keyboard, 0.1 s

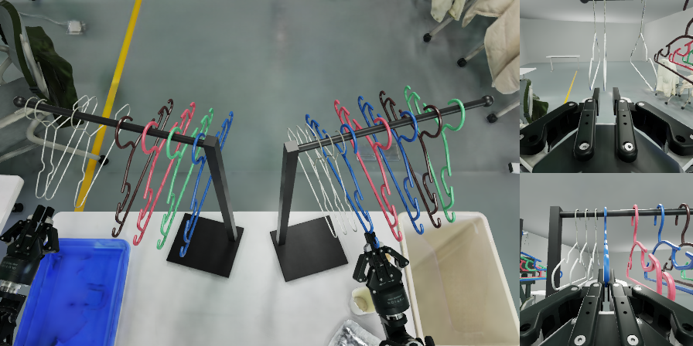R 235 797 271, -29 -46 84, 95 0 33, 6. L -514 805 340, 20 -7 98, 98 0 -20, 21. Camera 1223, -1 88 48, 100 1 0

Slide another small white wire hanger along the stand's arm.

R> x6 L> d1 w1
